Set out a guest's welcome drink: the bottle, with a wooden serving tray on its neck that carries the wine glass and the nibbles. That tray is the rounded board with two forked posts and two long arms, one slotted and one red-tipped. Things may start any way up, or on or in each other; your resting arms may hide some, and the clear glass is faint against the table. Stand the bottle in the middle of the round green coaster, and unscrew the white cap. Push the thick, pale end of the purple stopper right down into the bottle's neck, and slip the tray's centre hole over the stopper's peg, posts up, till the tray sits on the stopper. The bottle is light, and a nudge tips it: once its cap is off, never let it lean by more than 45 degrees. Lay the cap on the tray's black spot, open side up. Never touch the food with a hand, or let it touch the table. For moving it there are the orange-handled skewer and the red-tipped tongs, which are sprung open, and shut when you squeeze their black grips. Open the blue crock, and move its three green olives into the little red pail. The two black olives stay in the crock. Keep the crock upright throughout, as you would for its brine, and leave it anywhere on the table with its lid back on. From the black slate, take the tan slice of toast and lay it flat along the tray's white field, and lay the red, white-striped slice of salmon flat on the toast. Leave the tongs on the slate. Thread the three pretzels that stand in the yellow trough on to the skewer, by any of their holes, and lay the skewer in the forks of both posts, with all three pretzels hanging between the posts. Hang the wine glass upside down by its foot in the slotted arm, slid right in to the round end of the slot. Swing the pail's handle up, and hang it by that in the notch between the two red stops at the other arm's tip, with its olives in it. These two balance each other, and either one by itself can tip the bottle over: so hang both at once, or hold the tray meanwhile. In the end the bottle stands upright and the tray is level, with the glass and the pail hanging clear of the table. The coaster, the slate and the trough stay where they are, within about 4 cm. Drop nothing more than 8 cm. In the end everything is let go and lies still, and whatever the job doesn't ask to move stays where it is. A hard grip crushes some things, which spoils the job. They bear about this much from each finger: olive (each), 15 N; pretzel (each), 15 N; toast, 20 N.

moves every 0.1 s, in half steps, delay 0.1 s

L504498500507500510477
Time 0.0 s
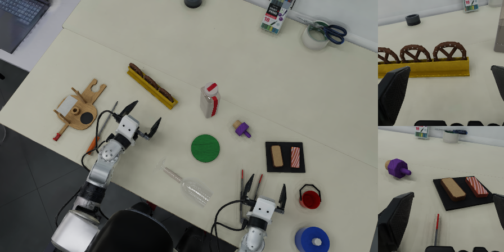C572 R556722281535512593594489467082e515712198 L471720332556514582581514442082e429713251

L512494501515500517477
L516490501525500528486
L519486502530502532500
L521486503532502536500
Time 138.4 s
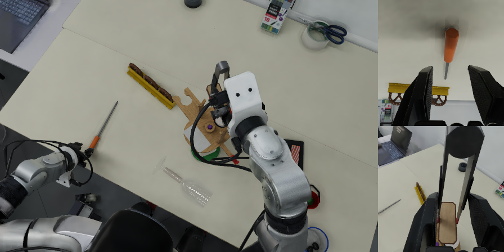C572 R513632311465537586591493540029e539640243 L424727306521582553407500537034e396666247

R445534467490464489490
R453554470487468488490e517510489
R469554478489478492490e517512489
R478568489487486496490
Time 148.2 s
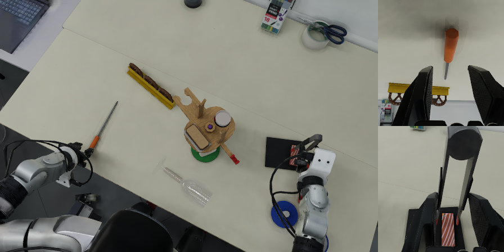C572 R581705302519540590598499479030e555679218 L424727306521582553407500537035e396666247

R504508498
R502504499
hold
hold
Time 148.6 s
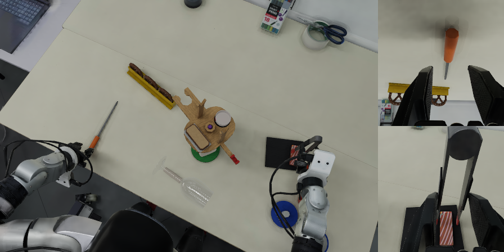C572 R582707301520539590598499479030e554680218 L424727306521582553407500537035e396666247

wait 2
R497512499
R497522499
R498524501
R501520502
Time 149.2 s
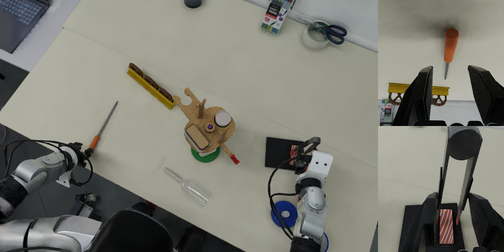C572 R582709301520539590598498479030e554681218 L424727306521582553407500537035e396666247

R500518500
R500518500
R500518500
R500518500
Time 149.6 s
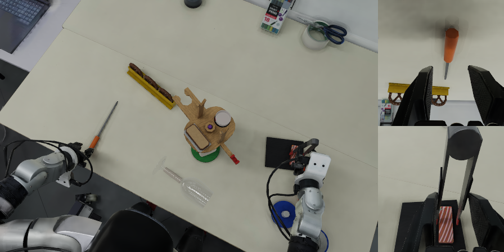C572 R582713301521539590598498478030e553682218 L423727306521582553407500537035e396666247

R498512501
R498506501
hold
hold
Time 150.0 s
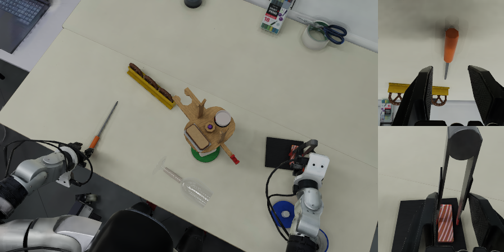C572 R582715301521539589598498478030e553683219 L423727306521582553407500537035e396666247

R496500502500498500487
R496500502500498500487
R498500501500498500491
R498500501500500500491
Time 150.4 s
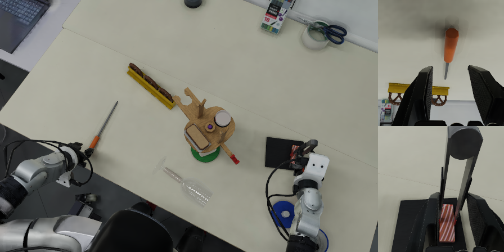C572 R582715301521539590598498478026e553683219 L423727306521582553407500537035e396666247

R498500501500500500491
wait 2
R498484501
R500470500
R502456499
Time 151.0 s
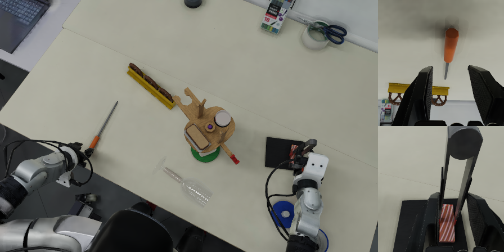C572 R581714301520539590598497479026e553683219 L423727306521582553407500537035e396666247

R505450497
R504464498
R502480499
R504488500
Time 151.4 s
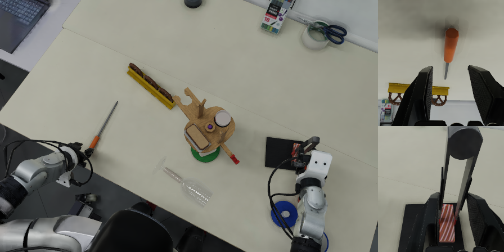C572 R581709301519540589598497480026e554680218 L423727306521582553407500537035e396666247

R506488499
R506488499
R508490498
R504492500
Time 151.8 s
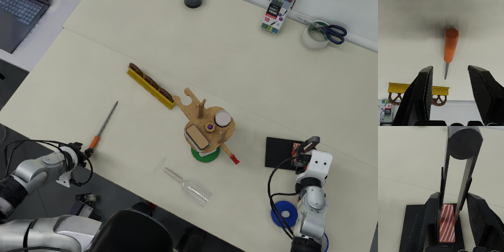C572 R581708301520540590598497480026e554680218 L423727306521582553407500537035e396666247

R504496500
hold
hold
hold
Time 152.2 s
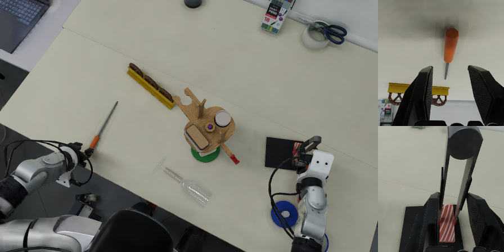C572 R581707301520539590598497479026e554680218 L423727306521582553407500537035e396666247

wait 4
R485468505508494503490
R471438508513490504490
R449406515520482508490
R437394516521480510490
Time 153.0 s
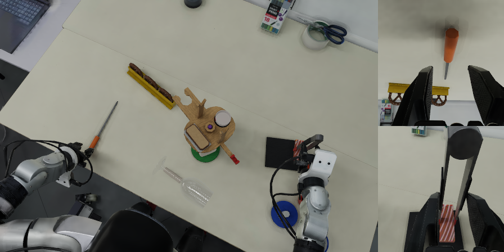C572 R580701302518535592598499482026e555678216 L423727306521582553407500537035e396666247

R429386518522478511490
R424388518522478511490
R421392517520478512490
R420396516517480512490
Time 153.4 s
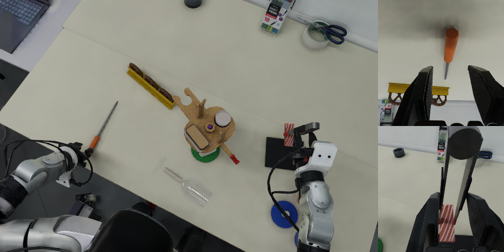C572 R568681305504523597600507495026e556673216 L423727306521582553407500537035e396666247

R418398515514480511490
R415404514514480511490
R413410515512480510490
R407414516510478511490
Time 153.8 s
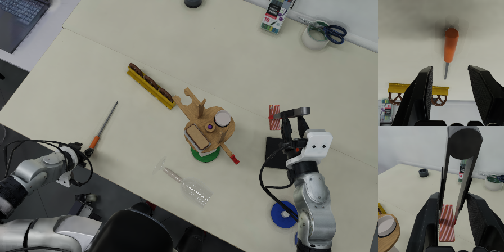C572 R556664308493514599599511505026e556669218 L423727306521582553407500537035e396666247

R404418515509478509490e491492556
R403424513506478508490e487494563
R401428512505478506490
R402428510505480504490
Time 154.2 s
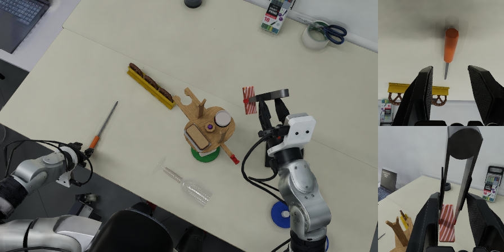C572 R537645311478504597597515521026e554666229 L423727306521582553407500537035e396666247

R411450510501482502490
R419468508498482501490
R426480509495484498490e471486553
R451492509495490498490e475498544
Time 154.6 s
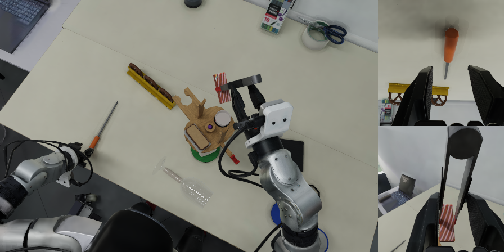C572 R522633312467500594594514532026e551661237 L423727306521582553407500537035e396666247

R447498502493488495490
R447498498495488489490
R424502496491480487490
R430536491484478481490
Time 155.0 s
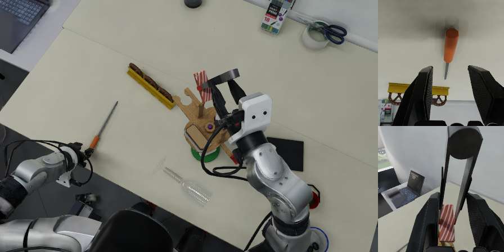C572 R512630311459502591591511540026e547659243 L423727306521582553407500537035e396666247

R443568484477476473490e483504524
R462562488481482480490e486514521
R480564483483484480490
R503568483485490479490
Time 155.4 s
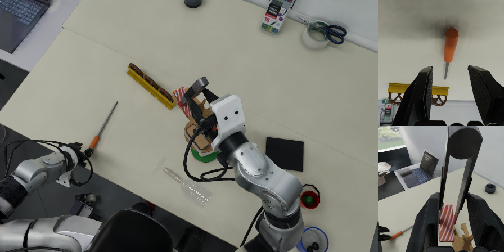C572 R503637308448515584586506551026e545658247 L423727306521582553407500537035e396666247

R500576482483488475490
R503568485485490479490
R506562490486492482490
R510556493488494486490
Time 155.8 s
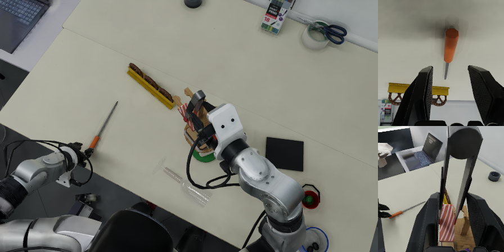C572 R503646304445527579582501557026e546660245 L423727306521582553407500537035e396666247

R506546495490496489490
R505538497491498491490
R504534498491498491490
R504532500494498492490
